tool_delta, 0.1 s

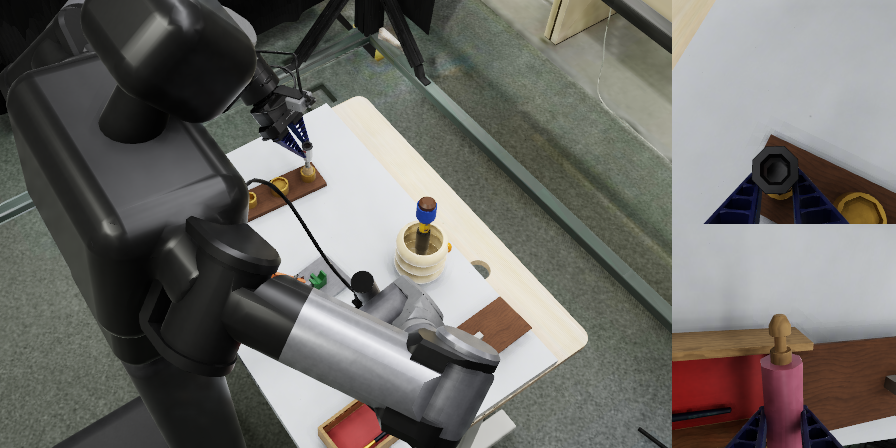R 139 1271 576, 17 96 23, 71 -28 64, 21. L -64 1269 1054, 58 73 -37, -54 1 -84, 20. Camera 1369, 0 83 56, 100 0 0

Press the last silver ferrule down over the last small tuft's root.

R500500500500500500479 L496501504500500498480
